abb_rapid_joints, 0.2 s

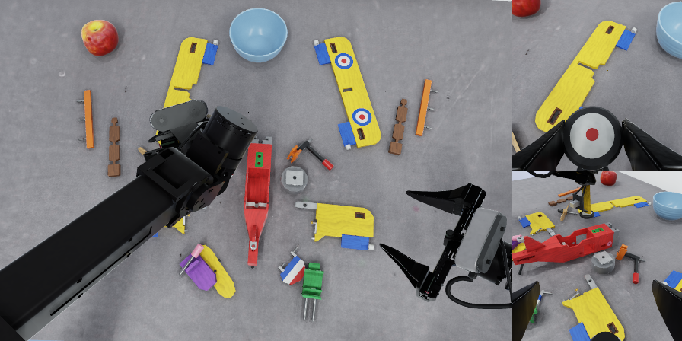R joints -17 66 37 -26 -64 -55, 275 -226 165, 50 78 -38, 84 -53 0, 92. L joints -37 111 83 -26 -39 -42, 446 99 129, 73 22 -65, 30 -95 1, 44. Camera 145 -8 766, 32 0 -95, 1 -100 0
T_ROB_R: MoveAbsJ [-17.1,66.4,36.7,-26.4,-63.9,-54.8], vmax, fine, tool0;
T_ROB_R: g_MoveTo 92.0;
T_ROB_L: MoveAbsJ [-37.4,110.9,82.8,-26.0,-39.3,-41.5], vmax, fine, tool0;
T_ROB_L: g_MoveTo 43.8;

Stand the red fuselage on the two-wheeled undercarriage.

T_ROB_L: MoveAbsJ [-36.7,111.1,85.2,-30.3,-37.3,-45.0], vmax, fine, tool0;
T_ROB_L: g_MoveTo 31.7;
